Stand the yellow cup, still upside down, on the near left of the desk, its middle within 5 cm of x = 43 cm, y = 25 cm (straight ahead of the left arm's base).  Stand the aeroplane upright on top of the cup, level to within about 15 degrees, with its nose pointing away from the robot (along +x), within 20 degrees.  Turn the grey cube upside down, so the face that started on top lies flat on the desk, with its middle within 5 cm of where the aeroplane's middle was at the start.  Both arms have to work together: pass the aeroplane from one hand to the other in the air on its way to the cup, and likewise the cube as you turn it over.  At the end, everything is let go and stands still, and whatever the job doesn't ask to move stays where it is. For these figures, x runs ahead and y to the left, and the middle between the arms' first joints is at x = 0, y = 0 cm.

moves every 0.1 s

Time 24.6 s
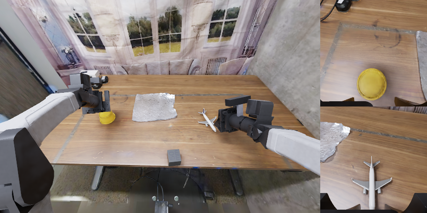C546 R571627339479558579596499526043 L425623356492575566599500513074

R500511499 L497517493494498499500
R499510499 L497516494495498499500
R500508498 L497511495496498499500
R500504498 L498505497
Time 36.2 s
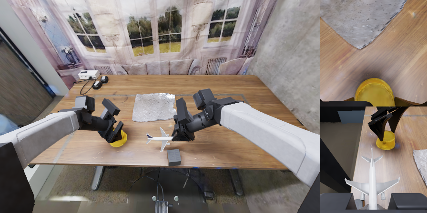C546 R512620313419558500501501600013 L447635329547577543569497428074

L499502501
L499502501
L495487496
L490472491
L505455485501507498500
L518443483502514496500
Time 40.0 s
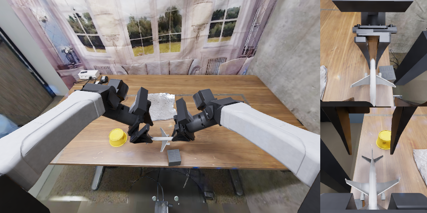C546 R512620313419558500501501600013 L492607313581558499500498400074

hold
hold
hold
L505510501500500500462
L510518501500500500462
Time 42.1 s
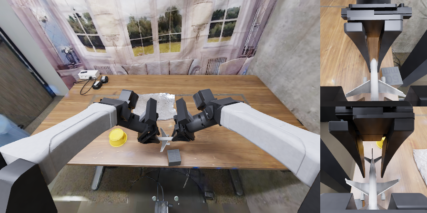C546 R512620313419558500501501600013 L499619313582558499499499400035

L498506500
L499503500
hold
hold
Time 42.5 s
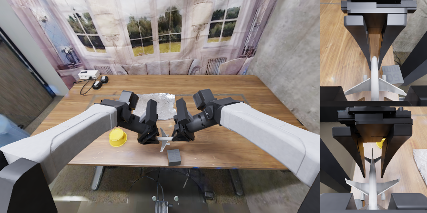C546 R512620313419558500501501600013 L498621313581559500501499400035

hold
hold
L500499499499500500465
L500499499499500500465
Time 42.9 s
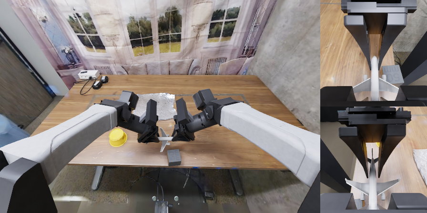C546 R512620313419558500501501600013 L498621313581559500501499400017

L500499499500500500478
L500499499500500500488
L500499499500500500488
L500499499500500500488
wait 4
R500499500500500500540
R500499500500500500540
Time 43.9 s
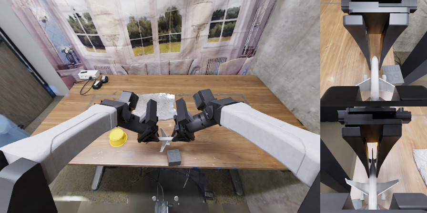C546 R512620313419558500501501600027 L498621313581559500501498400012

R500499500500500500540
R500499500500500500536
R500499500500500500517 L500498501
R500499500500500500509 L500498501
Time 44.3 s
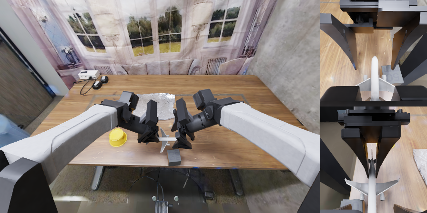C546 R512620313419558500501501600075 L498621313581559500501498400012

L500498501
L500498501
L500498501
L500498501
L500498501
R514493500 L500498501
R527486500 L500498501
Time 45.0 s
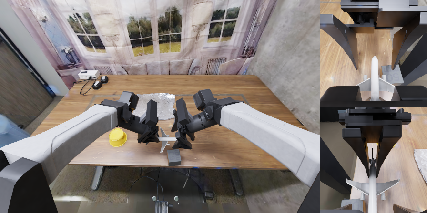C546 R513620313419559499500501600074 L498621313581559500501498400012

R538479501494504501500 L488495501500497500490
R544474503490509502500 L476492501500494500490
R531480500491508502500 L479492500500494500490
R519489494486509502500 L475493500501488499490
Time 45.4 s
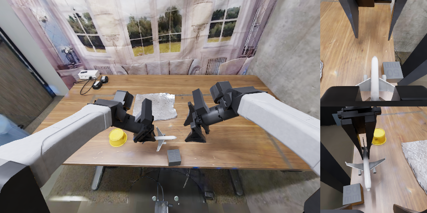C546 R526613316419559505510506599074 L494619313581559504506498400012

R512495492482511502500 L475496499501482499490
R509493495479514503500 L474498500501477499490
R509492499479517503500 L472495508502473500490
R511492501478519504500 L473493515504472500490
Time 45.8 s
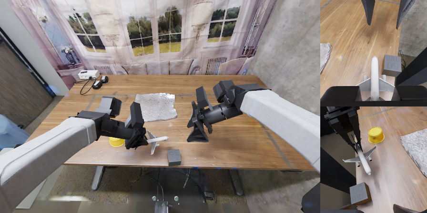C546 R528611315419559504521522595074 L486620310578560518527495404012

R511493501477519504500 L474494517505471500490
R510493502477519504500 L474496516504471499490
R509493502477519504500 L473497515504470499490
R509492501477520504500 L473496515504470499490
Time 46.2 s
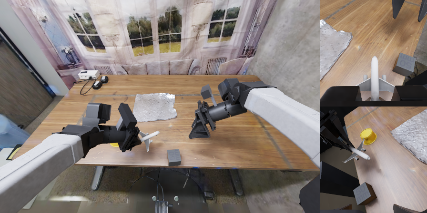C546 R530610316419558507535538585074 L480620311571560537549496413012

R509491501477520505500 L472495514504469500490
R509491502477520505500 L472494514504469500490
R510491503477520506500 L471494514504469500490
R510492504477520506500 L470496513504469499490
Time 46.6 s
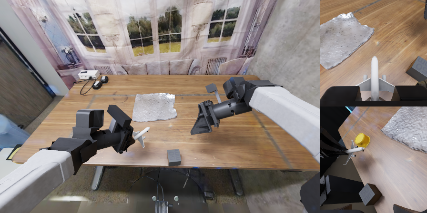C546 R533608317419558511550557565074 L472619312555560557574497432012

R509492503477519506500 L469497512504469499490
R509492503477519506500 L468497511504468499490
R509491503477519506500 L468497511504468500490
R509491503477519507500 L467497511504468500490
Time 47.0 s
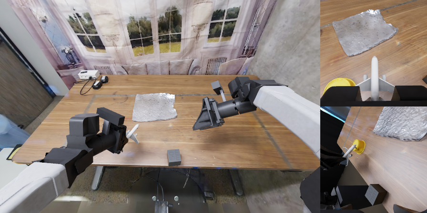C546 R536606318420558514558570542074 L464620313536561571590498456012

R510491504477520507500 L466498511504469500490
R509491503478519507500 L466500510504469500490
R509491503479518506500 L466501509504471500490
R506493503484514505500 L473501508504477500490
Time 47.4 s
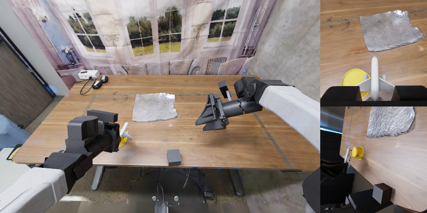C546 R538604319420558518560578517074 L456621315515561578598499482012

R505495503488510505500 L477502509504484500490
R504496503491508504500 L481503509504489500490
R504496502493506504500 L483505509504492500490
R504497502494506503500 L486507508503494500490
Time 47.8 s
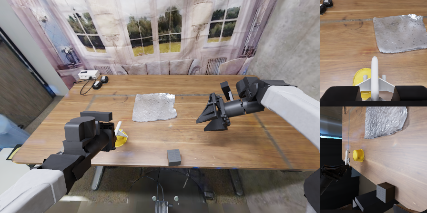C546 R539603319420558518559580506074 L451621316507559581600499492012

R504497502495505503500 L489509507502495500490
R504498502495505503500 L490511507501496500490
R504498502496504503500 L490512507501496500490
R504498502496504503500 L490512506500497500490
